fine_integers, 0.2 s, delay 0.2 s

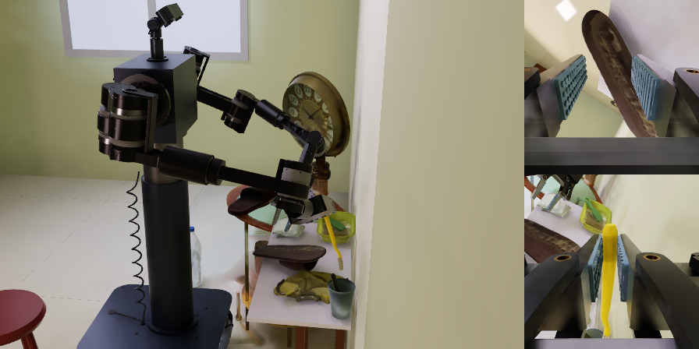R 538 -375 294, 21 88 -42, 90 -1 43, 12. L 403 -63 108, -28 -71 -65, 85 13 -50, 40. Camera 525 -1775 909, -10 93 -34, 99 11 0
53753,-37533,29402,-14191,-18473,-13644,1189,40320,-6261,10810,15374,22007,-12050,3965

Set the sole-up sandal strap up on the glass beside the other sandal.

58152,-39389,29457,-16822,-12557,-13474,0,42589,-8130,9677,8250,23354,-16039,4158
